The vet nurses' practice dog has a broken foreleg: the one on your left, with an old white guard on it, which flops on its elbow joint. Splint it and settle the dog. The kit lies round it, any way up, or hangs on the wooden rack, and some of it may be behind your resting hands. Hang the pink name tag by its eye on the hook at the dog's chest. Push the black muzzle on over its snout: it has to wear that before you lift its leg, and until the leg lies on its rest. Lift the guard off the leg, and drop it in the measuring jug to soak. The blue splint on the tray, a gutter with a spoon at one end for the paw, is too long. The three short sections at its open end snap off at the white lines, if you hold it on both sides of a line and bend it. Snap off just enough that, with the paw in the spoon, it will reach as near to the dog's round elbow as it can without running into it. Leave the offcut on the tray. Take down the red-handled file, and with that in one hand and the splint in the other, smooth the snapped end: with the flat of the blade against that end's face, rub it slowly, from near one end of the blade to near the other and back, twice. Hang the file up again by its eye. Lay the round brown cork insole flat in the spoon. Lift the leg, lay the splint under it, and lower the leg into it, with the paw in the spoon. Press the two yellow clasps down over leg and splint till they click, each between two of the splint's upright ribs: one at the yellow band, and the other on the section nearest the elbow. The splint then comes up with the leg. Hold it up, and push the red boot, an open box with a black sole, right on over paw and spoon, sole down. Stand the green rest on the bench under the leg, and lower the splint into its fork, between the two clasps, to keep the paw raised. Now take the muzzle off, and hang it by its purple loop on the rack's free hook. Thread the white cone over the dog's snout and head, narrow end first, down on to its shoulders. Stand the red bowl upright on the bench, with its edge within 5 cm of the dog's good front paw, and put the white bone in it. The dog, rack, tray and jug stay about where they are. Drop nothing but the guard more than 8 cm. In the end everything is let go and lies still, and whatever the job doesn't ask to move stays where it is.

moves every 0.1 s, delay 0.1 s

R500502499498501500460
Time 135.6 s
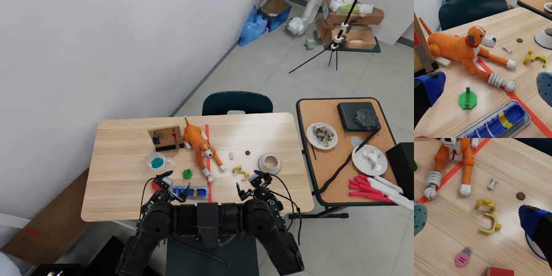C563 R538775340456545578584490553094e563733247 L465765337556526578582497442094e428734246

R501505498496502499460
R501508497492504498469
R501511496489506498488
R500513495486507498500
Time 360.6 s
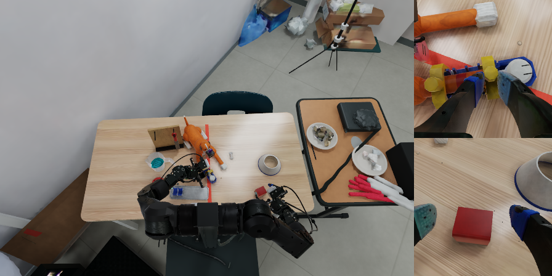C563 R562803332458546578587497549075e574733263 L496810357567569526537500407013e434745306

R508509487498503501500
R505510487498503501500
R504510487498503501500
R503509489
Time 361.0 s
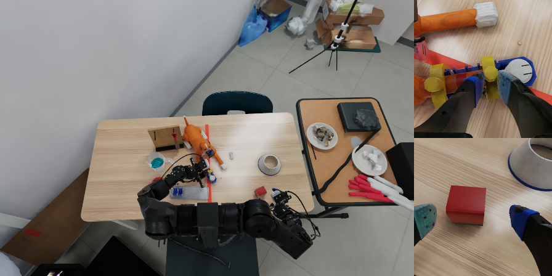C563 R566806328461547579589498545075e573734262 L496810357567569526537500407013e434745306

R502507490499502501500
R501506493
R499504496
R499505495
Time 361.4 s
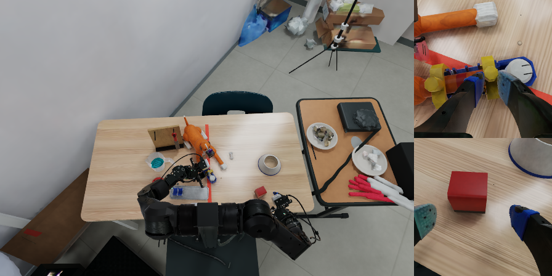C563 R567809324463548579590499543075e572735262 L496810357567569526537500407013e434745306

R498505496500501501500
R498505496
R498503498
hold
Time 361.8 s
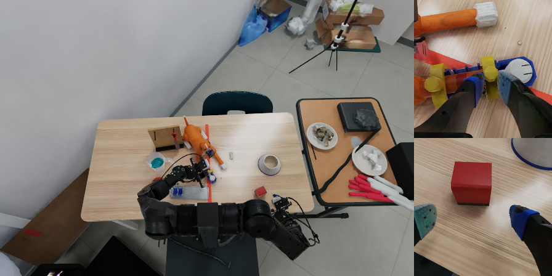C563 R567810322463549579591500542075e571736262 L496810357567569526537500407013e434745306

R499500502
R499500502
hold
hold
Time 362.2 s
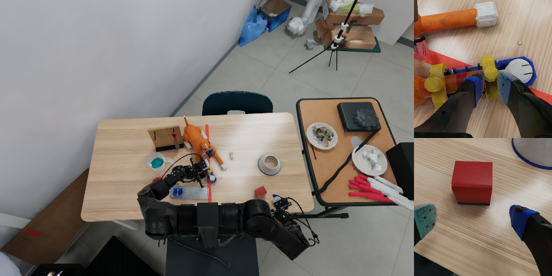C563 R567810322463548579591500542075e571737262 L496810357567570526537500407013e434745306

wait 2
R499501502500501500500
R498503505
R495506510500502500500
R494508514
R495506509
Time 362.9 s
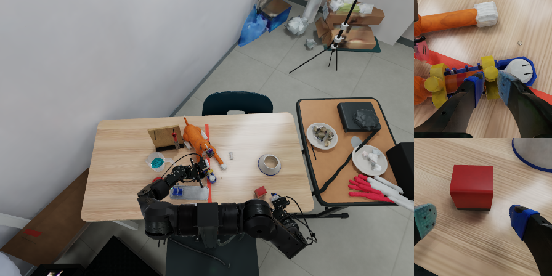C563 R565812326464548580591501541075e569738263 L496810357567570526537500407013e434745306

R497505508499501499485
R497507507499501499485
R495506509500501500491
R497505507
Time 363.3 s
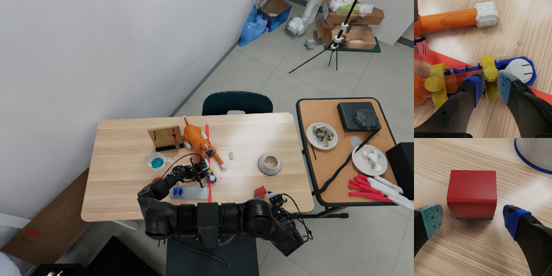C563 R563814329465548581592501540061e568741265 L496810357567570526537500407013e434745306

R500503503
R500504503
R498504505
R497504506
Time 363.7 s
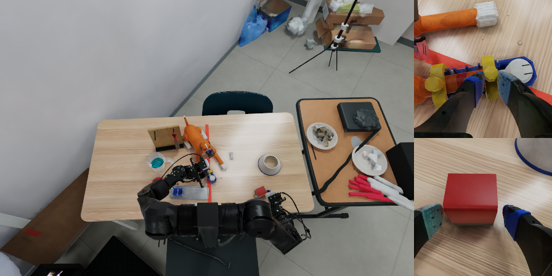C563 R562815331465548581592500539061e567742266 L496810357567570526537500407013e434745306

R499503503
R500503501
R499502502
R499501502499500500460
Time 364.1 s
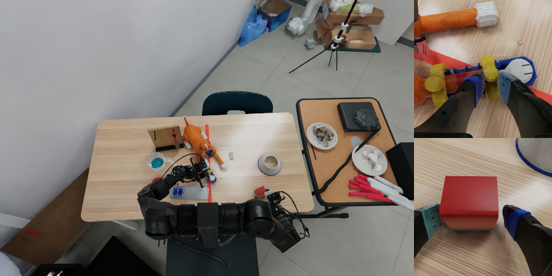C563 R562816332466548581592500539061e566743268 L496810357567570526537500407013e434745306

R500501500499500500460
R500501500500500500460
R500501500500500500460
R500501500500500500460
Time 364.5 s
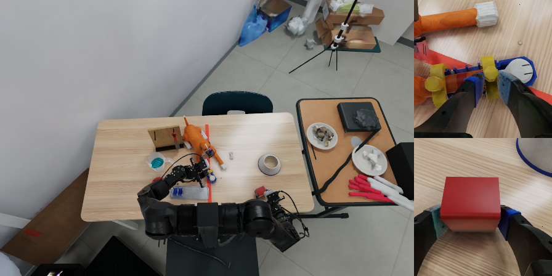C563 R562816332466548581592500539046e566743268 L496810357567570526537500407013e434745306

R500500499500500500460
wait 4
R500497500 L499499500499500499490
R500494500 L499498501497500498490
R498488499 L498494503493500496490
